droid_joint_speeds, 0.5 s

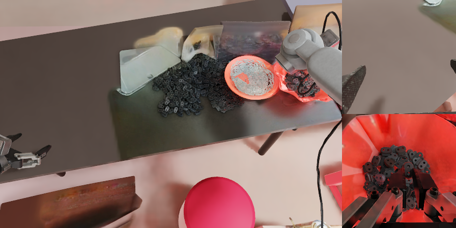R joints 21 55 -75 55 148 4 68, 697 -439 87, 28 -49 -82, -87 -50 0, 13. L joints -44 17 102 -107 -66 12 16, 438 437 122, 72 -27 -64, -35 -94 0, 99. Camera 159 3 855, 45 4 -89, 2 -100 -4

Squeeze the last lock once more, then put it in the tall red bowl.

[-0.18, 0.09, 0.15, -0.25, -0.13, -0.08, -0.11, 0.93, 0.00, 0.00, 0.00, 0.00, 0.00, 0.00, 0.00, 0.00]
